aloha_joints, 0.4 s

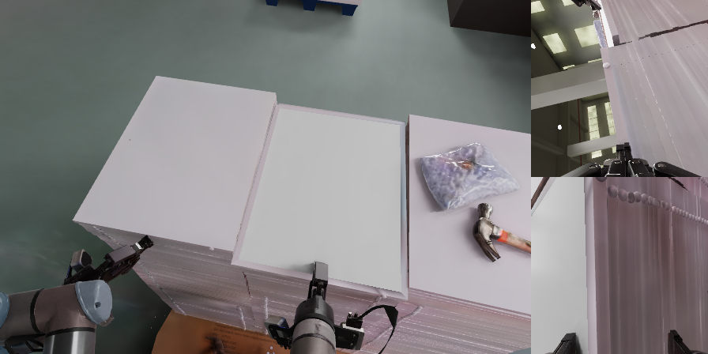R joints 113 -118 123 -143 -108 -74, 391 -54 -10, 78 1 -63, -63 0 -78, 88. L joints 114 -113 111 0 -212 103, 378 339 42, 83 -56 1, 14 18 -97, 0. Camera 132 10 768, 55 12 -83, 21 -98 0
[1.983, -1.968, 1.943, 0.007, -3.698, 1.795, 0.01, 1.965, -2.064, 2.140, -2.492, -1.878, -1.298, 1.00]

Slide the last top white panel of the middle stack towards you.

[1.839, -2.103, 2.026, 0.073, -3.770, 1.800, 0.46, 2.014, -2.062, 2.320, -2.973, -1.953, -1.390, 1.00]
